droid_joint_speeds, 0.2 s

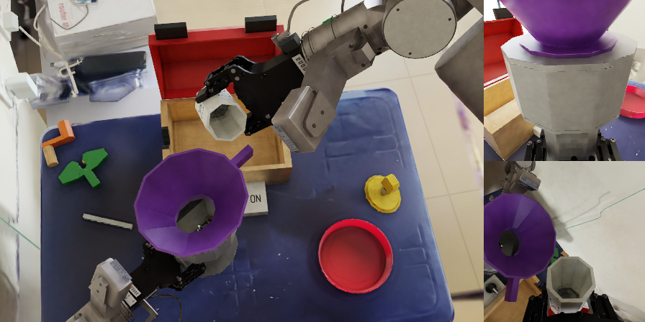R joints 85 39 -70 -82 28 -15 72, 458 -2 376, -3 78 -62, 59 51 62, 46. L joints 25 21 6 -113 -10 1 -41, 358 62 130, 57 -81 -16, -82 -58 1, 54. Camera 153 12 988, 36 -5 -93, -14 -99 0

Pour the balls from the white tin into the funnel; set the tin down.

[0.19, -0.45, -0.08, 0.40, -0.12, -0.56, 0.23, 0.57, 0.00, 0.00, 0.00, 0.00, 0.00, 0.00, 0.00, 0.45]
